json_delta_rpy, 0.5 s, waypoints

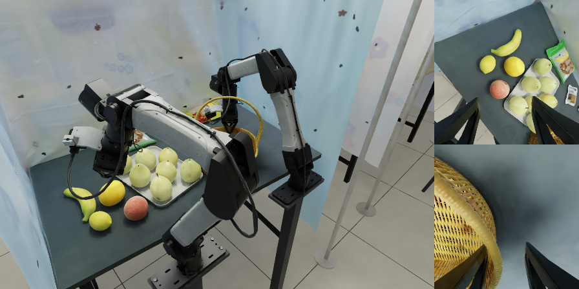R 379 -254 67, -3 3 -100, 77 -64 -4, 45. L 231 299 260, 52 15 -84, 73 -58 35, 65. Camera -384 459 719, 62 -53 -58, -65 -76 -1

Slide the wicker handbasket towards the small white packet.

{"right": {"position": {"x": -5.6, "y": 4.2, "z": 0.2}, "rotation": {"roll": 1.3, "pitch": 1.4, "yaw": -0.5}, "grip": 0.47}, "left": {"rotation": {"roll": 0.0, "pitch": 0.1, "yaw": 0.1}, "grip": 0.65}}
